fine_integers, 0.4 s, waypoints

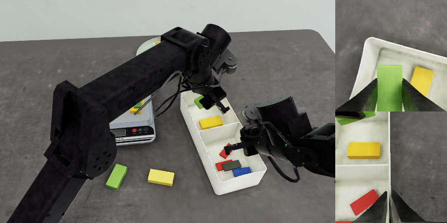R 301 -196 60, 67 12 -74, 18 -98 0, 5. L 425 -124 76, 32 -31 -89, -88 -44 -17, 27. Camera -73 29 609, 65 -6 -76, -10 -100 0
30105,-19623,5964,-28547,-2548,-11123,469,42496,-12378,7573,24984,-16132,6890,2734

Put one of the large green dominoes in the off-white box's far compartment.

30105,-19622,5964,-28544,-2535,-11120,0,42561,-12950,3069,24927,-16754,6516,0
